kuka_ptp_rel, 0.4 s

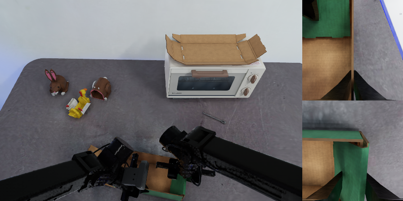R joints 42 95 65 -57 2 52, 222 -111 55, 1 1 -100, -18 -98 -1, 26. L joints -44 90 48 -21 31 52, 186 6 56, -9 -62 -78, -98 20 -4, 2. Camera 3 -5 739, 62 -1 -79, -1 -100 1

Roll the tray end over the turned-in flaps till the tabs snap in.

R: PTP_REL {A1 -0.42, A2 0.00, A3 -2.68, A4 2.94, A5 -0.06, A6 -0.41}
R: GRIP(16.0)
L: PTP_REL {A1 0.02, A2 0.02, A3 -0.01, A4 0.03, A5 0.11, A6 -0.31}
L: GRIP(0.0)
